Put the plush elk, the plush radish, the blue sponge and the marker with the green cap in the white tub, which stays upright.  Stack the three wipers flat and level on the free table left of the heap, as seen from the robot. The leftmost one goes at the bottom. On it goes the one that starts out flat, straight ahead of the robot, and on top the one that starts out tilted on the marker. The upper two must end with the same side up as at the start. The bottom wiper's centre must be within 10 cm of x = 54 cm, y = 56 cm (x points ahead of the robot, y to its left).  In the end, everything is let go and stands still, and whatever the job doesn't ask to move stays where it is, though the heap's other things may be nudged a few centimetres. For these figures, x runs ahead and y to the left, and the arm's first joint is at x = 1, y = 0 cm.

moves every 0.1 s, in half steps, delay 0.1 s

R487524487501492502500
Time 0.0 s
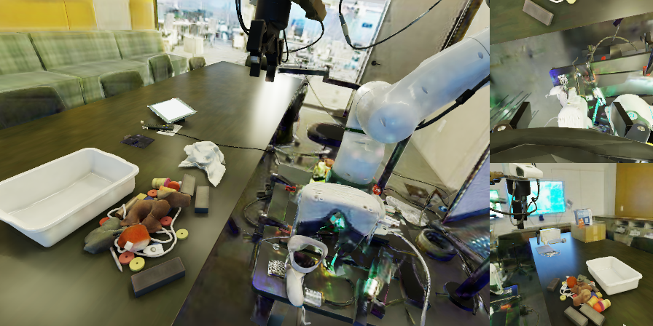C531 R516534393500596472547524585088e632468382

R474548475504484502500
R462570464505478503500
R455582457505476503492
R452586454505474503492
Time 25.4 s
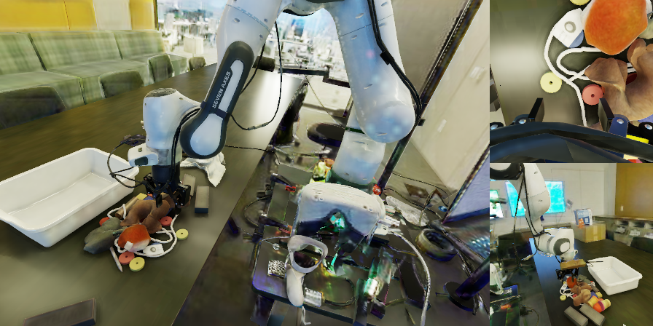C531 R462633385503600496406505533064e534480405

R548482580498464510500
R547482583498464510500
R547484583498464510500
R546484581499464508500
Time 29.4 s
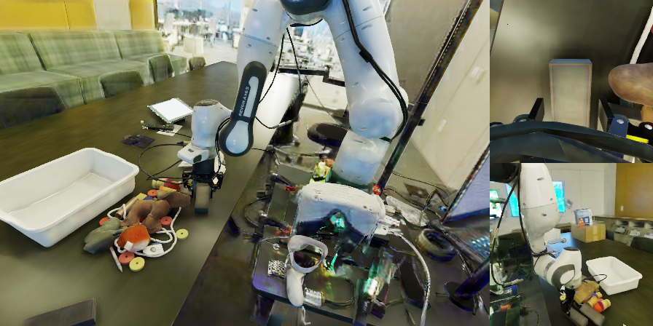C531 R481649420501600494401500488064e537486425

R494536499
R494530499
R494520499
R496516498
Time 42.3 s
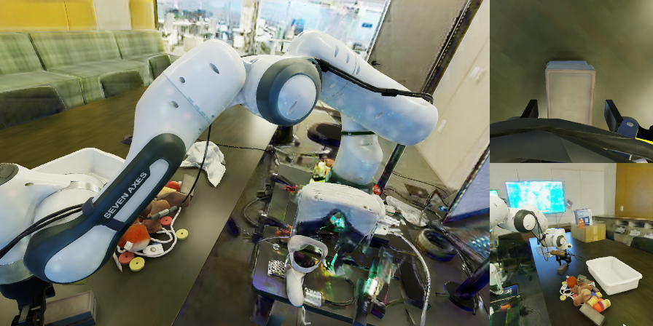C531 R418645312495600498458500591076e516526364

R535404559503486503500
R548430577504482502500
R556462591505478503500
R559482597505476503500
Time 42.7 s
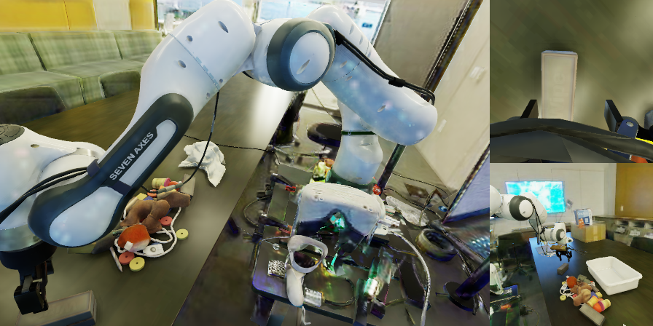C531 R419632319492600497453499588076e518512367

R560492598507474505500
R557494598508474506500
R556492596506472508500
R553490593506472508500
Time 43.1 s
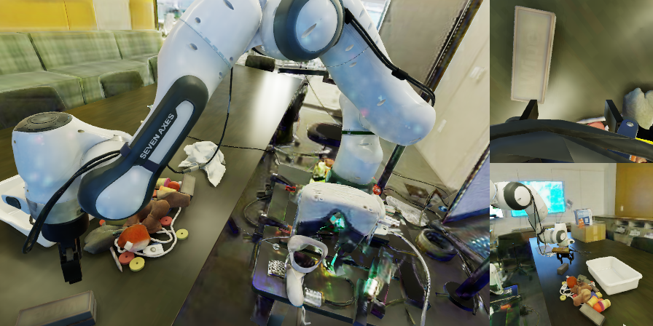C531 R425632333491600498444496582076e521502374

R550488593506472508500
R549486592506472508500
R546486591505472509500
R545486590505472509500
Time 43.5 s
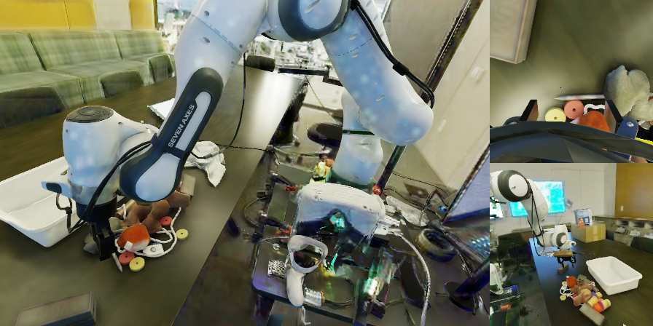C531 R431633348487599499434493575076e523494381

R545486590505472509500
R544486588505472509500
R543486587505472509500
R541486585505472509500
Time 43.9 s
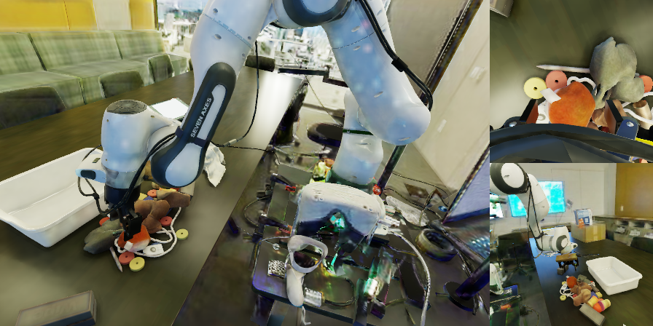C531 R437633362484599499426489566076e526489388

R540486584505472509500
R537486583505470509500
R537486583505470509500
R536488585505470509500
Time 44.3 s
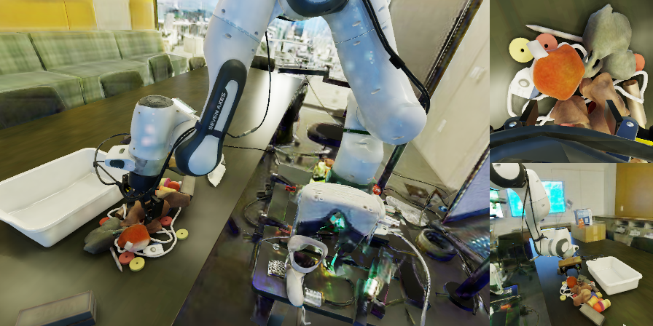C531 R443633376480598498419485556076e529485395

R534488583505472509500
R533488581505472509500
R532488580505472509500
R530486581505472509500
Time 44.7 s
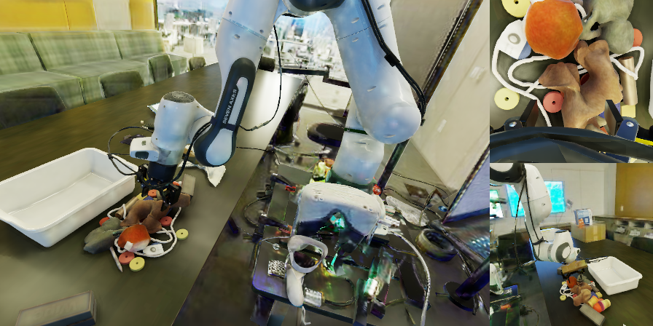C531 R449633390477597498413480545076e531483402

R530486581505470509500
R529488582505470509500
R529488582505470509500
R527488584503472510500
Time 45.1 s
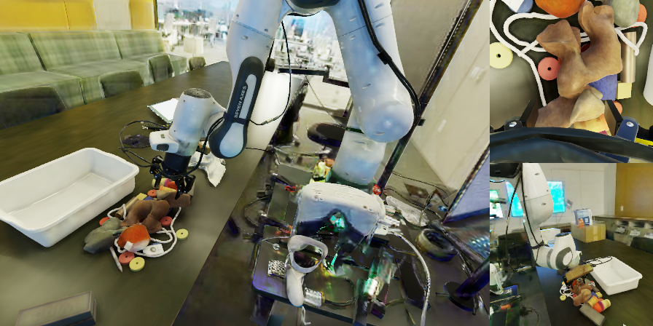C531 R455633404474596496409477533076e535482411

R526488582503472510500
R526488582503472510500
R524490583503472510500
R524492583503472510500
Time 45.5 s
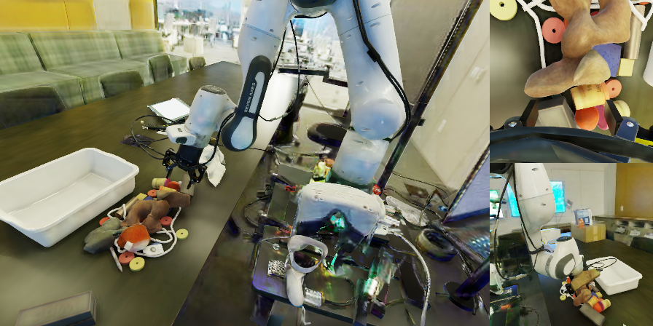C531 R461632417471596495406473521076e540481422

R522494583503470510500
R520498584503470510500
R516502583502472509500
R507504559501480507500
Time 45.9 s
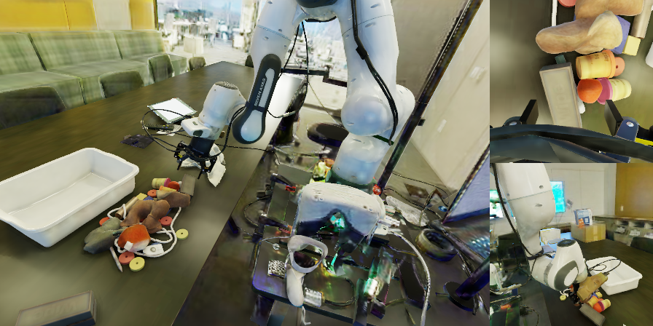C531 R467631431468594493405469508076e548482433

R502512553502480506500
R497518547501482504500
R493520545503482503500
R487518541503486503500
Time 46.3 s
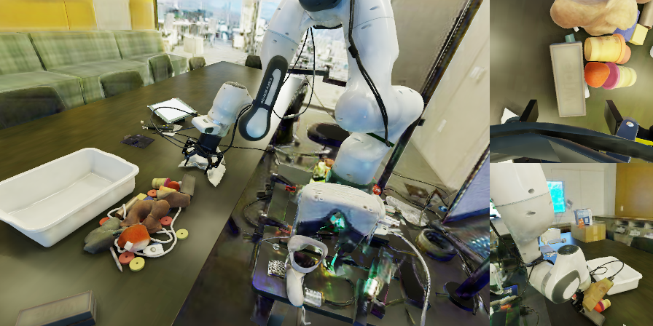C531 R471632439466593490406466500076e555484443

R481524536503488503500
R475528526503490503500
R470530520503492500500
R471530518503494500500
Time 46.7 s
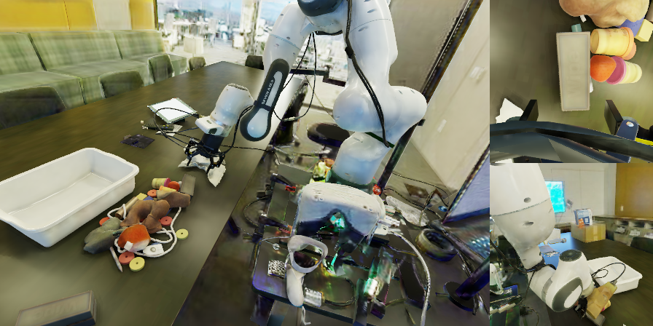C531 R472634442465593489407464496076e557487448

R472530520503494500500
R475530523504494499500
R476532525504494499500
R478530523504496499500
